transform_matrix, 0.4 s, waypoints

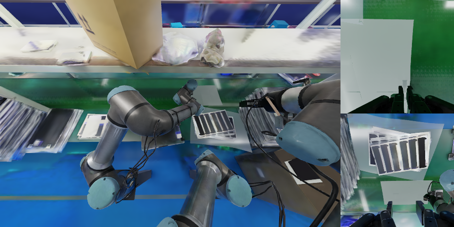R 358 -363 388, 50 -2 -86, -2 100 -3, 45. L 713 -146 16, 43 1 -90, -4 100 0, 9. Camera 107 7 767, 47 -1 -88, -1 -100 1
right matrix: -0.863 -0.016 0.505 0.358 -0.031 0.999 -0.021 -0.363 -0.504 -0.033 -0.863 0.388; gripper: 0.045
left matrix: -0.904 -0.037 0.426 0.713 -0.035 0.999 0.012 -0.146 -0.426 -0.004 -0.905 0.016; gripper: 0.009

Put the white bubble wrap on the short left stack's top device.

right matrix: -0.862 -0.018 0.507 0.358 -0.031 0.999 -0.017 -0.363 -0.506 -0.030 -0.862 0.388
left matrix: -0.904 -0.049 0.425 0.710 -0.046 0.999 0.019 -0.142 -0.425 -0.003 -0.905 0.019; gripper: 0.000
